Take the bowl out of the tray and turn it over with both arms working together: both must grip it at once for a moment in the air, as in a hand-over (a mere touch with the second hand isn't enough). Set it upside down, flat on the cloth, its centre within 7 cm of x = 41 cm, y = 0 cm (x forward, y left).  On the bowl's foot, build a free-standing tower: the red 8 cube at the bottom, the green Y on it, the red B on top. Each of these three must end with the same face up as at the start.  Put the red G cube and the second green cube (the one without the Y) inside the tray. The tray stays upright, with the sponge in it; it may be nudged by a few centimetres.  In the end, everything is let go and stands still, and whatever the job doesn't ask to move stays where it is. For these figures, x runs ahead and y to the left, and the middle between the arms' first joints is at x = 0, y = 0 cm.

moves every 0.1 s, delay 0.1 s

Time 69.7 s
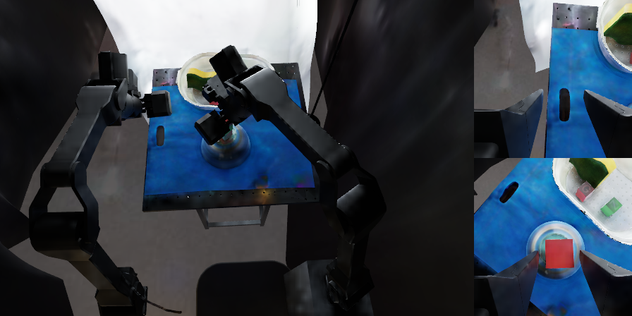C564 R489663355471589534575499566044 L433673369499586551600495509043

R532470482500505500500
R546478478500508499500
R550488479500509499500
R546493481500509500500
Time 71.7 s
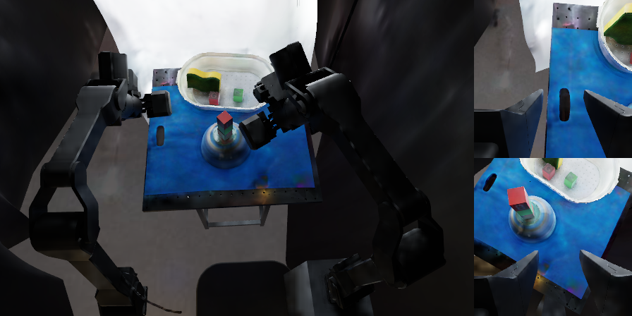C564 R516650344477589539585499553044 L433673369499586551600495509043

done
